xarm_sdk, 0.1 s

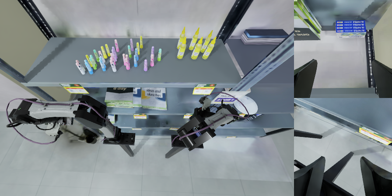R 139 -266 122, 59 46 -67, 46 -87 -20, 57. L 106 510 238, 49 3 -87, -3 100 2, 87. Camera -194 42 859, 53 1 -85, 4 -100 1
right.set_servo_cartesian([138.7, -266.3, 122.2, -163.4, -45.9, 15.6])
right.set_gripper_position(553)
left.set_servo_cartesian([106.0, 509.5, 237.9, 178.9, 29.2, -178.8])
left.set_gripper_position(850)

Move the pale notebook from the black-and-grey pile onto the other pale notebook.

right.set_servo_cartesian([144.7, -231.7, 114.2, -154.2, -42.8, 8.0])
right.set_gripper_position(504)
